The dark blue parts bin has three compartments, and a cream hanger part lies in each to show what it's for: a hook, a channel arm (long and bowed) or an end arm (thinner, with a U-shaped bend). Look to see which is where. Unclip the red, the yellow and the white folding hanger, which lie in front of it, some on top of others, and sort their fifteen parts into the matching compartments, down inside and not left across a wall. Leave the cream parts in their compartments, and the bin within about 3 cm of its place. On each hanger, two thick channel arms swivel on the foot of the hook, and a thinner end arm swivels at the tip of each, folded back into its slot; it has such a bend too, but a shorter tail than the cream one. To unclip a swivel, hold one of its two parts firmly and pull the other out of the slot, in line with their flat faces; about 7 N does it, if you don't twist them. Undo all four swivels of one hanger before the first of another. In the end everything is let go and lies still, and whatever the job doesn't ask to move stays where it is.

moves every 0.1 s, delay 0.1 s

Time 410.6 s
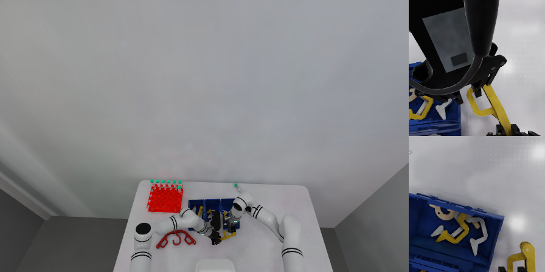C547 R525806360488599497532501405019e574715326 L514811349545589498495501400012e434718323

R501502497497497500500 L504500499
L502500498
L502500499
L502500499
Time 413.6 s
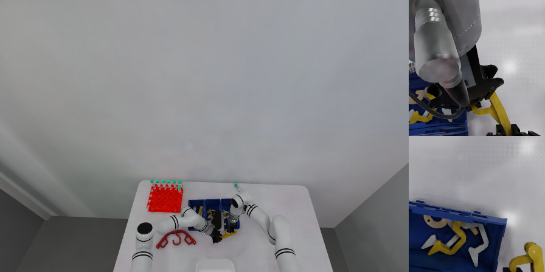C547 R524813362488599492522495403007e565718326 L515811351545589500496503400012e435718324

R504499513503502500493 L501501490
R504499512503501500493 L501501490
R504499511503501499493 L502501489
R504500511503502499493 L501501489
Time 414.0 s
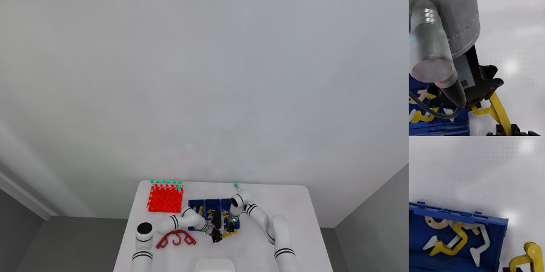C547 R524813362488599492522495403008e564718326 L515811352545589501496503400012e435717324

R504500511503502499493 L501501489
R504499511504501499493 L501501489
R504499511504501499493 L502501489
R505499511503501500493 L502501489
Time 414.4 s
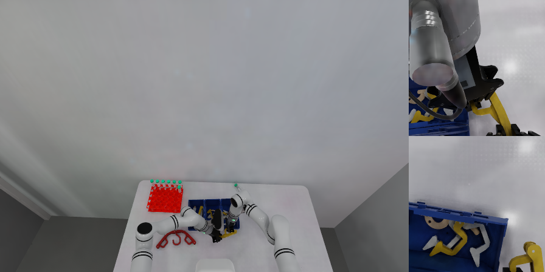C547 R524813362488599493522495402008e564718326 L515811352545589501496503400012e435717324

R505500512503502500493 L502501489
R505500512503502500493 L502501489
R505499511503502499493 L501501489
R505499511503501499493 L501501489
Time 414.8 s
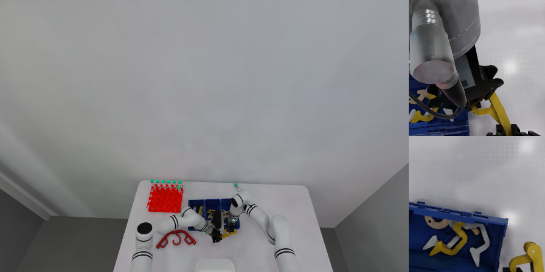C547 R524813362488599492521495402008e564718326 L515811352545589501496503400012e435717324

R504499512503501499493 L502501489
R503499510503498500494 L500502492
R503500509502494500494 L499503493
R503500508501492500494 L499503493
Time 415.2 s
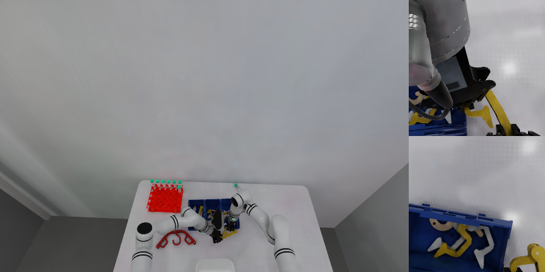C547 R526813366488599496525499403007e563717326 L515811348545589498494500400012e435718324

R500500502499493500494
R496500497499496500494 L499500503
R497500496 L499500503
R498500496 L500500503
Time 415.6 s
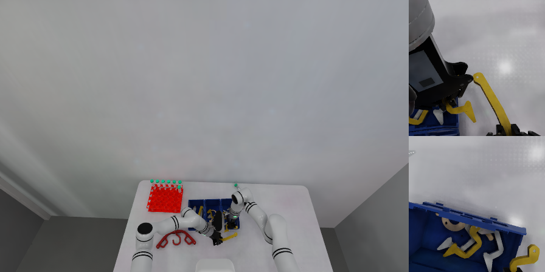C547 R526813368489599496530499405007e561717327 L515811348545589497494500400012e436718323

R500500496 L500500502
R500500496
R499501497
hold
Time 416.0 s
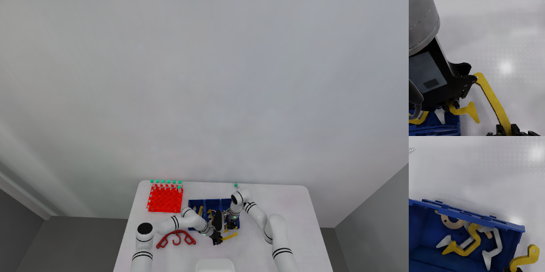C547 R526813367489599495531499405007e562717327 L515811348545589498494500400012e435717323

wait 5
R501489501502497501494 L489498501501496501490
R503479501504494501494 L478497501501491502490
R506477508507492500494 L467495505502487503490
R505480512509491500494 L463491509503485504490
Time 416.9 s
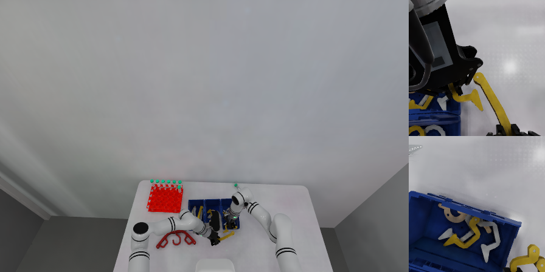C547 R526807367488599498537503407007e567715327 L509810348543590504507501400012e430715323

R502487509506494500494 L474493507502491503490
R502491511506494500494 L476491510502490503490
R501491513508491500494 L472489512502485503490
R501492516509490501494 L469487519504483504490
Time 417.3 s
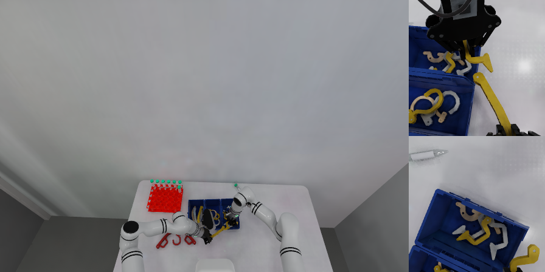C547 R526804370488599505546510412007e572714327 L499807351538592512523503403012e423709322

R502495516508490500494 L472488523503482504490
R502498516507491500494 L475490524503483505490
R500499515507492500494 L478490524503482505490
R501502514506493500494 L482493523503482504490
